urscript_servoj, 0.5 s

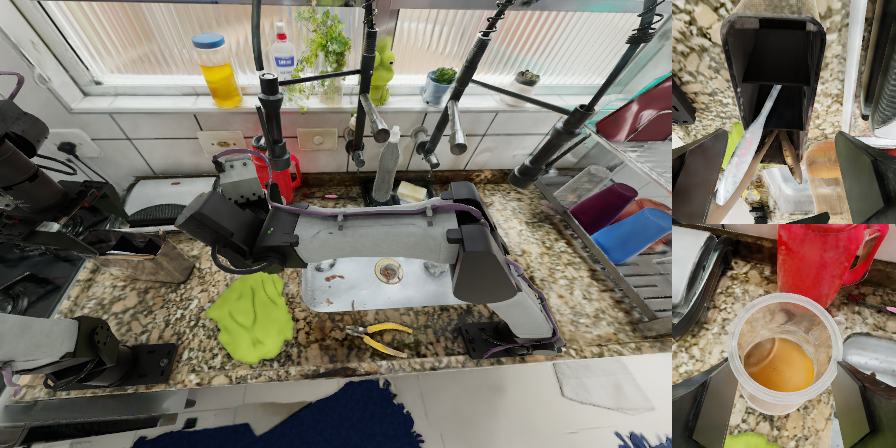R joints 77 137 120 -20 61 31, 264 140 164, 94 19 -29, 21 -98 4, 72. L joints 16 82 72 -80 -2 -66, 219 432 163, 0 3 -100, 99 -14 -1, 87. Camera -83 0 561, 60 -7 -79, -7 -100 3
servoj([1.3508, 2.3895, 2.0873, -0.3419, 1.0575, 0.5405]) # right
rq_move(45) # right
servoj([0.2717, 1.4259, 1.2583, -1.4001, -0.0320, -1.1578]) # left
rq_move(0) # left

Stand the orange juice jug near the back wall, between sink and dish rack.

servoj([1.3498, 2.3970, 2.0685, -0.3055, 1.0647, 0.5529]) # right
rq_move(1) # right
